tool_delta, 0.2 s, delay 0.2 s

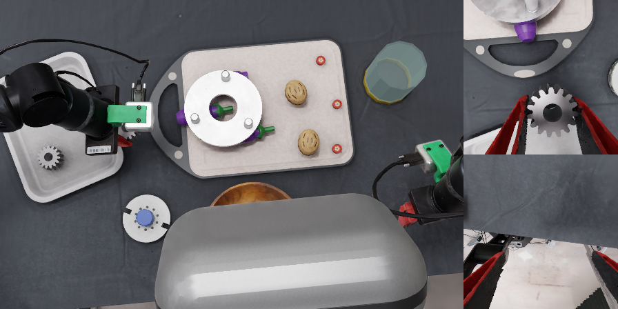R 310 883 56, 2 98 -21, 97 3 24, 91. L -179 952 208, 34 94 0, 0 0 -100, 42. Camera 1038, 0 99 17, 100 0 0

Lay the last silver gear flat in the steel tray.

L410505519503499490488
